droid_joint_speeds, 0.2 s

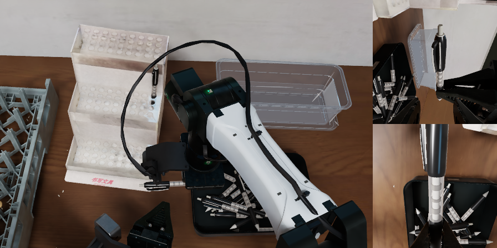R joints 25 111 100 -80 0 -69, 332 -105 167, -2 -1 -100, 100 6 -2, 9. L joints -65 93 28 51 -44 -104, 271 -43 167, 93 -33 -18, 18 0 98, 28. Camera 2 -7 879, 53 -10 -84, -4 -100 9

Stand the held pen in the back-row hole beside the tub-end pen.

[0.00, 0.00, 0.00, 0.01, 0.01, -0.01, 1.00, 0.00, 0.00, 0.00, 0.00, 0.00, 0.00, 0.71]
